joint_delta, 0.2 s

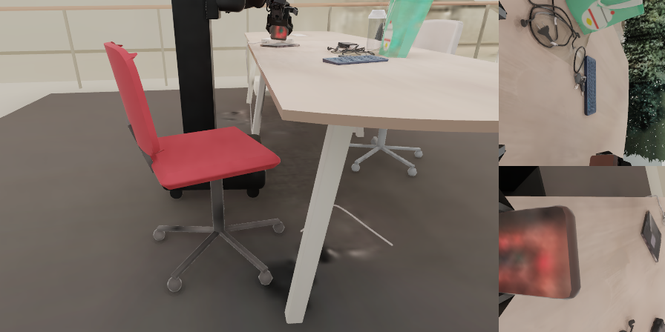R joints 53 -38 -29 -126 -10 4 74, 179 -277 122, 10 76 -64, 97 -21 -10, 72. L joints 35 22 20 -137 7 18 -68, 279 178 188, 38 -84 -39, -91 -41 -2, 107. Camera 17 -1898 202, 1 91 -41, 100 -2 -1

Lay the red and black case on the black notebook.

R423499620494499488467459 L487514432510480461493500
